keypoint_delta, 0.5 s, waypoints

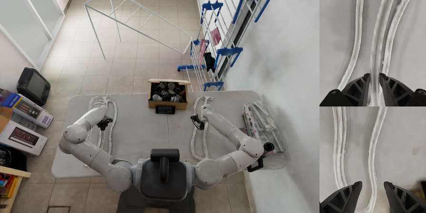R 325 1178 559, 3 97 25, -100 1 8, 36. L -407 1219 514, -18 98 -4, -95 -18 -27, 14. Camera 1333, 2 87 50, 100 -2 0

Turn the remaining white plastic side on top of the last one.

R501494501504500502495500503 L500497500513503504487498496
